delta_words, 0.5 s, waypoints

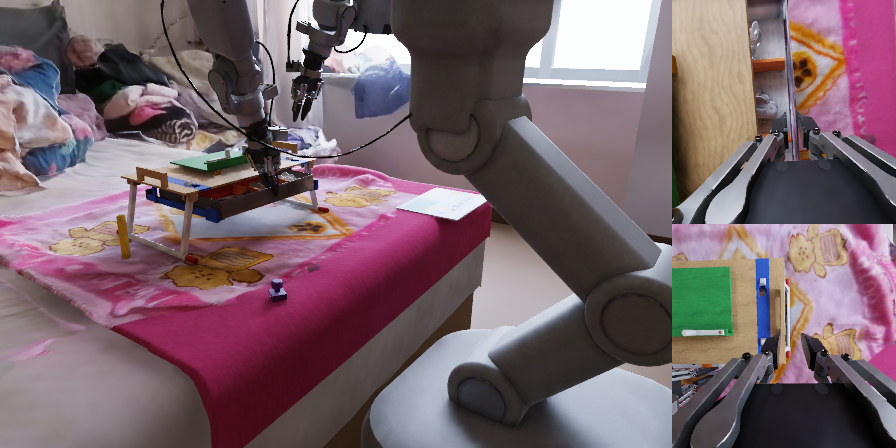R -101 211 1477, -27 94 22, 63 0 78, 31. L -153 353 1241, 17 96 22, 79 1 -62, 13. Camera 466, 0 33 94, 100 0 0

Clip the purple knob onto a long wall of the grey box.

R right 0 open 1 L left 3 up 33 near 5 tipnear 1 open 1
